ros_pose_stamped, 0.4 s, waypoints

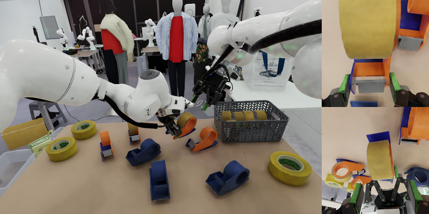R 636 -188 199, -14 51 -85, -84 -51 -17, 66. L 587 -66 92, 33 -21 -92, -81 -57 -17, 54. Camera -93 -56 569, 89 5 -45, 2 -100 -7
right_pose: {position: {x: 0.6364, y: -0.1881, z: 0.1991}, orientation: {x: -0.847, y: 0.453, z: 0.190, w: 0.202}}
right_gripper: {position: 0.0659}
left_pose: {position: {x: 0.5868, y: -0.0655, z: 0.0924}, orientation: {x: 0.863, y: -0.465, z: 0.200, w: 0.011}}
left_gripper: {position: 0.0543}

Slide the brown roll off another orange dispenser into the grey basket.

right_pose: {position: {x: 0.6322, y: -0.1652, z: 0.1585}, orientation: {x: -0.847, y: 0.449, z: 0.197, w: 0.203}}
right_gripper: {position: 0.0658}
left_pose: {position: {x: 0.5851, y: -0.0663, z: 0.0953}, orientation: {x: 0.845, y: -0.495, z: 0.200, w: 0.012}}
left_gripper: {position: 0.0141}
